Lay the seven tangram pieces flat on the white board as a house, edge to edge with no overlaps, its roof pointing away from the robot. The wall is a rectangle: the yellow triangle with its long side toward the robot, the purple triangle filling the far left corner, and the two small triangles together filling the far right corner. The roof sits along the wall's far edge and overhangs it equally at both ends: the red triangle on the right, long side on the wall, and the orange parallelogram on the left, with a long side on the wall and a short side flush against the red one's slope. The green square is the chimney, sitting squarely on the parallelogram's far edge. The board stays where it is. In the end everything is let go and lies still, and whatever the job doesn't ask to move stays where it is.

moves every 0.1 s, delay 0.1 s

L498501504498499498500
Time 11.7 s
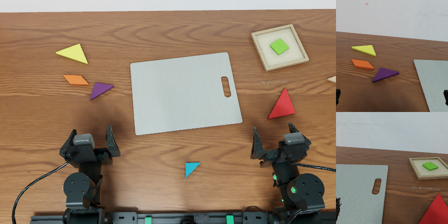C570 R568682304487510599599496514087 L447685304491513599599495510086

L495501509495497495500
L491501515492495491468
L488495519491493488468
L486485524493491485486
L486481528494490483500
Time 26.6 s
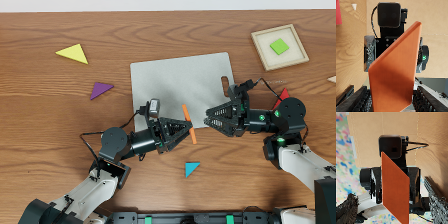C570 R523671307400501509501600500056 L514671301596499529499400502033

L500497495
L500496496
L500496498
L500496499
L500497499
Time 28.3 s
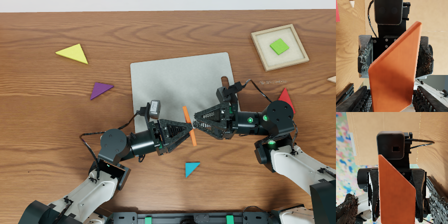C570 R515670304400500507500600501056 L514670299596498528498400501033

R495502501
R494501500
R494501500
R496501501
R498501501
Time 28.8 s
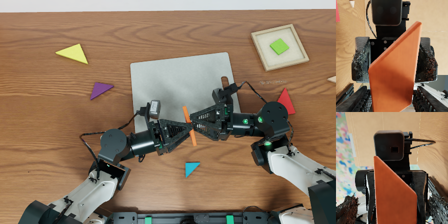C570 R513670304400500507500600500056 L514670299596498528498400501033

R499501501
hold
hold
hold
R500501501499500500467
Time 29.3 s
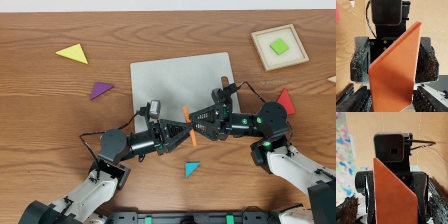C570 R512670304400500508500600500056 L514670299596498528498400501033

R500501500499500500467
R500501500499500500484
R500501500499500500490
R500501500499500500490
R500501500500500500491
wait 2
L500501500500500501520
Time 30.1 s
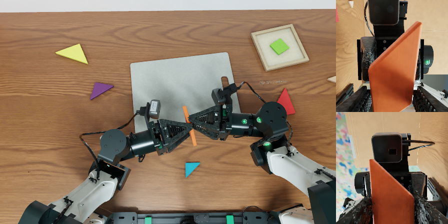C570 R512670304400500508500600499033 L514670299596498528498400500033

L500501500500500501520
L500499500501500500513
L500496500
L500497500
L500498500
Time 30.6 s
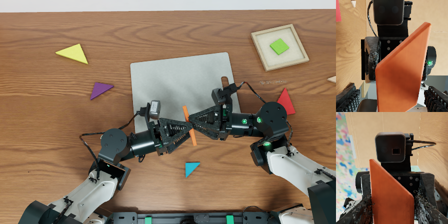C570 R512670304400500508500600499033 L514671300596499528498400501052

L491498504
L482498508
R507501502 L470499509
R513501504 L463501508
R514501503 L469502503498503501500
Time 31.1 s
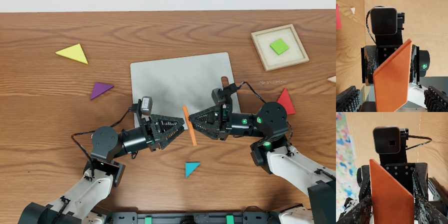C570 R513670305400500509500600499033 L505669304595497531498400496052

R526502504 L479507500497501502500
R535502504 L487508501498498503500
R528503501497498499490 L492504501500497502500
R511506499499497498490 L487504507503492504512
R498507500503498498490 L482507513504487507512
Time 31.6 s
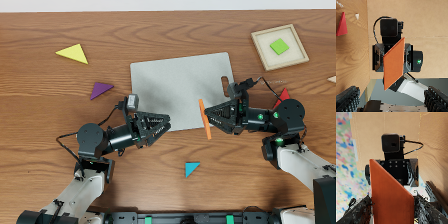C570 R522670308401500511500600499033 L500671305594500533501400499058

R492507509511502496490 L476507519508483510505
R488509517516505494490 L473505523512480513500
R485508523522506491490 L471506527513480516500
R485508527527507489490 L470504529513480518500
R485509528529507487490 L469501531514482521500
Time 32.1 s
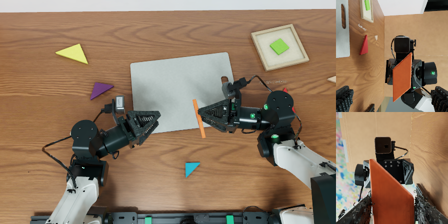C570 R518675311401506513507600507033 L492676310586513550515401499063

R485510528529506485490 L468500531514483523500
R486510527528504483490 L468500531513486525500
R487509527529502483490 L468502530512488525500
R487508526529500482490 L468503529510490527500
R488510525527499482490 L468508529507491527500
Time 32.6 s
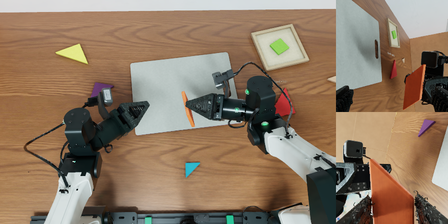C570 R511681321405524521530590533033 L480680319569532565545411496063

R488510524526497481490 L467510529506493528500
R488511523525496481490 L467510529505495528500
R488510523524494481490 L467511528503497529500
R489510522523493481490 L467511527502499529500
R490510521522491481490 L467512526501501529500
